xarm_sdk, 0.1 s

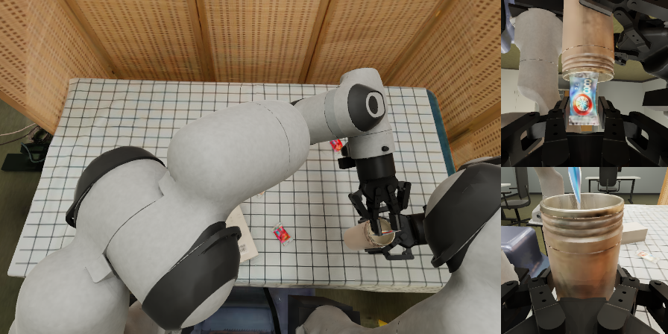R 251 -317 148, -14 94 -31, 99 15 0, 63. L 260 -311 267, -87 -26 -42, 29 -96 -1, 33. Camera 149 -17 863, 36 1 -93, 5 -100 1
right.set_servo_cartesian([251.4, -316.5, 147.9, 179.9, -72.2, 98.7])
right.set_gripper_position(629)
left.set_servo_cartesian([260.3, -310.6, 266.9, -179.0, 65.4, 17.8])
left.set_gripper_position(328)

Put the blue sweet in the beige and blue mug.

right.set_servo_cartesian([251.4, -316.5, 147.9, 179.7, -72.3, 99.0])
right.set_gripper_position(229)
left.set_servo_cartesian([263.2, -312.4, 252.0, -179.8, 63.9, 17.6])
left.set_gripper_position(680)
